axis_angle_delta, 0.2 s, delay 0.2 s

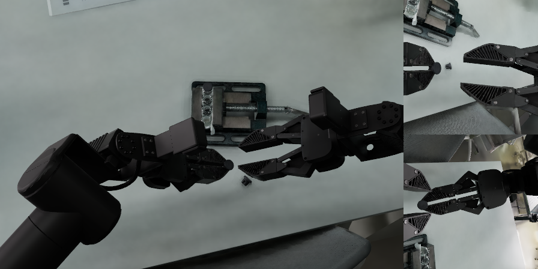R 411 -69 178, 16 81 -56, 96 -27 -12, 34. L 414 -24 125, -4 -70 -71, -100 6 -1, 8. Camera 158 66 1095, 31 -7 -95, -22 -97 0

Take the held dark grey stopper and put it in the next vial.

right position: 0.0 0.0 -0.1; rotation: -0.44 0.58 -0.69 0.1; gripper: 3.4
left position: 0.0 -0.3 0.6; rotation: -0.88 0.17 0.45 3.5; gripper: 0.0
